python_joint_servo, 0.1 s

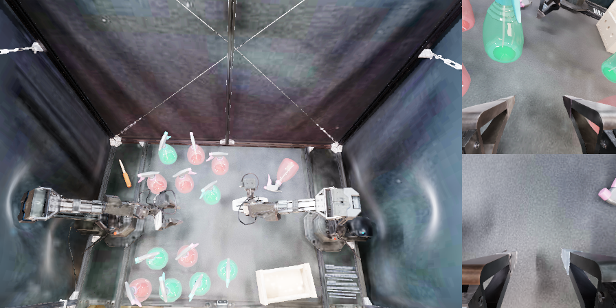R joints -2 10 23 -27 57 98, 101 -102 59, 39 1 -92, 8 -100 2, 47. L joints 11 -37 79 33 -9 -47, 30 204 87, 6 -81 -58, -93 -25 26, 62. Camera -229 8 1245, 44 -2 -90, 2 -100 3
right.servo_j([-0.040, 0.182, 0.400, -0.474, 1.000, 1.706])
right.gripper.move(0.047)
left.servo_j([0.184, -0.639, 1.387, 0.568, -0.156, -0.823])
left.gripper.move(0.062)

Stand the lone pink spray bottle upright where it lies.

right.servo_j([-0.165, 0.078, 0.525, -0.511, 1.046, 1.907])
right.gripper.move(0.046)
